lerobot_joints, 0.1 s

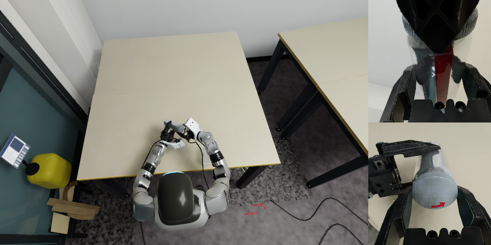R joints -44 -25 12 9 21 40 38, 406 -35 146, 59 74 -33, 79 -62 2, 51. L joints -42 19 -38 28 33 1 8, 446 11 127, 89 -46 7, -9 -31 -94, 52. Camera -111 -23 1099, 50 -3 -86, -10 -99 -2
{"right_j1.pos": -43.9, "right_j2.pos": -25.5, "right_j3.pos": 12.4, "right_j4.pos": 9.1, "right_j5.pos": 21.5, "right_j6.pos": 40.1, "right_j7.pos": 38.1, "right_grip.pos": 62, "left_j1.pos": -42.3, "left_j2.pos": 18.9, "left_j3.pos": -38.1, "left_j4.pos": 28.0, "left_j5.pos": 33.3, "left_j6.pos": 0.9, "left_j7.pos": 8.5, "left_grip.pos": 64}

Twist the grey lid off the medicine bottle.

{"right_j1.pos": -45.3, "right_j2.pos": -21.1, "right_j3.pos": 3.4, "right_j4.pos": 10.3, "right_j5.pos": 30.2, "right_j6.pos": 55.1, "right_j7.pos": 32.6, "right_grip.pos": 12, "left_j1.pos": -42.4, "left_j2.pos": 18.9, "left_j3.pos": -38.0, "left_j4.pos": 28.1, "left_j5.pos": 33.2, "left_j6.pos": 0.1, "left_j7.pos": 8.8, "left_grip.pos": 14}
